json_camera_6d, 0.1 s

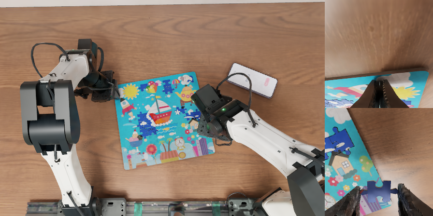R 161 65 849, 7 17 98, 97 21 -10, 41. L -160 -42 938, 38 34 86, 7 -94 34, 0. Camera 890, -2 -33 -95
{"right": {"position": [0.161, 0.065, 0.849], "rotation": [0.227, -0.963, 0.146, 0.971, 0.213, -0.104], "gripper": 0.041}, "left": {"position": [-0.160, -0.042, 0.938], "rotation": [-0.921, 0.071, 0.384, 0.071, -0.936, 0.343], "gripper": 0.000}}

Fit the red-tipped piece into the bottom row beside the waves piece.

{"right": {"position": [0.134, 0.066, 0.849], "rotation": [-0.021, -0.986, 0.166, 0.999, -0.025, -0.026], "gripper": 0.038}, "left": {"position": [-0.164, -0.031, 0.948], "rotation": [-0.934, 0.069, 0.351, 0.072, -0.925, 0.373], "gripper": 0.000}}
